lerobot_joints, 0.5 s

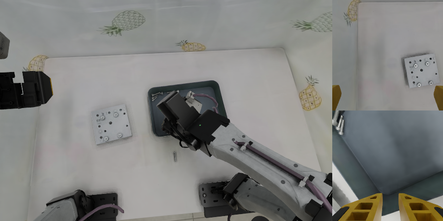R joints 39 78 43 -36 3 71, 224 -60 74, 30 17 -94, -50 -81 -31, 15. L joints 12 77 98 -85 6 12, 271 274 315, 45 0 -89, 0 -100 0, 94. Camera 77 2 702, 30 -7 -95, -9 -99 4
{"right_j1.pos": 38.7, "right_j2.pos": 77.7, "right_j3.pos": 43.3, "right_j4.pos": -36.0, "right_j5.pos": 3.4, "right_j6.pos": 71.2, "right_grip.pos": 16, "left_j1.pos": 12.3, "left_j2.pos": 76.7, "left_j3.pos": 97.6, "left_j4.pos": -84.7, "left_j5.pos": 5.9, "left_j6.pos": 11.5, "left_grip.pos": 100}

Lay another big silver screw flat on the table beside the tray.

{"right_j1.pos": 35.1, "right_j2.pos": 81.6, "right_j3.pos": 39.9, "right_j4.pos": -14.0, "right_j5.pos": 8.3, "right_j6.pos": 96.0, "right_grip.pos": 16, "left_j1.pos": 12.3, "left_j2.pos": 76.7, "left_j3.pos": 97.6, "left_j4.pos": -84.7, "left_j5.pos": 5.9, "left_j6.pos": 11.5, "left_grip.pos": 100}
